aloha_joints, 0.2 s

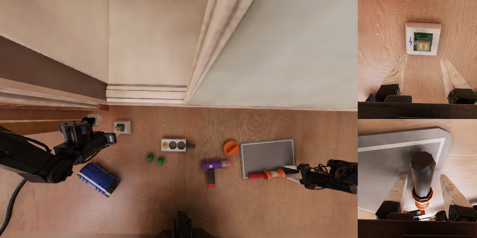R joints -46 153 -83 -1 49 40, 38 -593 23, -22 33 -92, -98 -7 21, 49. L joints 0 105 -34 -58 0 -4, 281 322 104, 23 -1 -97, -1 -100 0, 49. Camera 357 7 605, -3 0 -100, -1 -100 0
[0.005, 1.833, -0.592, -1.009, 0.005, -0.070, 0.49, -0.811, 2.662, -1.449, -0.023, 0.857, 0.696, 0.48]

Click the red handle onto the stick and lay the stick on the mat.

[0.005, 1.833, -0.592, -1.009, 0.005, -0.070, 0.50, -0.850, 2.599, -1.408, 0.052, 0.857, 0.598, 0.52]
